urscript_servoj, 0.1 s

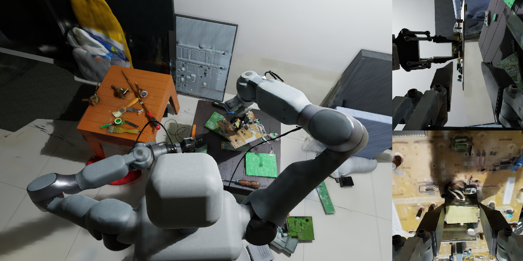R joints -95 -57 57 99 45 -3 -66, 458 -240 165, 5 -3 -100, 89 45 3, 36. L joints 9 -28 47 -127 27 -6 4, 374 -85 169, 31 -94 -14, -5 13 -99, 31. Camera -111 -11 1100, 50 -3 -86, -4 -100 1
servoj([-1.6497, -1.0012, 0.9884, 1.7281, 0.7840, -0.0548, -1.1494]) # right
rq_move(164) # right
servoj([0.1637, -0.4945, 0.8147, -2.2228, 0.4681, -0.1129, 0.0626]) # left
rq_move(178) # left

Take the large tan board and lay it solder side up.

servoj([-1.6168, -1.0375, 1.0184, 1.7462, 0.9065, -0.2011, -1.1876]) # right
rq_move(255) # right
servoj([0.1397, -0.5145, 0.7984, -2.2265, 0.4439, -0.1058, 0.0890]) # left
